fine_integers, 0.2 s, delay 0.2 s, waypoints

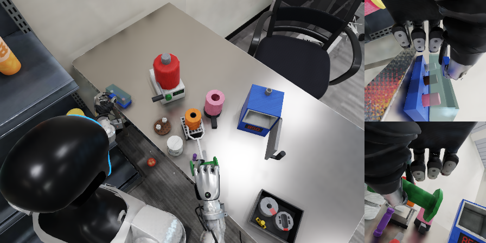R 212 -190 82, 65 34 -68, -60 -31 -73, 20, tips 13 -87 136, 13 -121 134, 15 -88 86, 26 -92 78, 38 -100 70. L 388 198 46, 94 -35 0, 34 92 -18, 18, tips 7 87 129, 7 122 128, 11 95 81, 26 99 78, 41 102 69. Camera 1 -184 781, 43 13 -89, 28 -96 0
21152,-18952,8209,-20360,12371,-5412,1973,1321,-8742,13551,1272,-12135,13431,1492,-8785,8561,2626,-9237,7788,3802,-10011,6984,38826,19787,4644,1382,15798,-4158,1803,670,8738,12905,655,12166,12832,1110,9504,8108,2611,9913,7768,4051,10245,6860

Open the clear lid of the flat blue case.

21153,-18934,8180,-20385,12404,-5361,0,1287,-8641,13594,1277,-12109,13422,1492,-8785,8560,2626,-9237,7788,3799,-10013,6973,40093,19083,5800,1702,19010,-3651,852,641,8649,12936,656,12163,12831,1111,9504,8109,2611,9913,7768,4051,10245,6860
